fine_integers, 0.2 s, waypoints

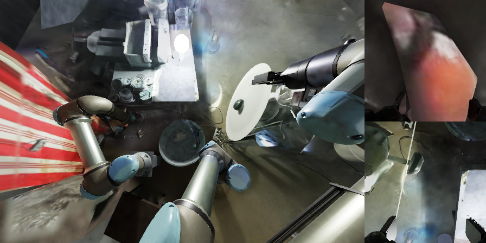R 379 -307 875, 48 6 -88, -6 100 3, 87. L 357 737 17, -6 12 -99, -63 -77 -5, 76. Camera 88 -5 1216, 30 2 -95, 7 -100 0
37887,-30671,87473,-653,26385,620,8716,35656,73666,1650,-28712,10216,1518,7565

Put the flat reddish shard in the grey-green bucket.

37887,-30672,87475,-653,26384,620,8718,35815,71830,5289,-29382,8522,1433,4464
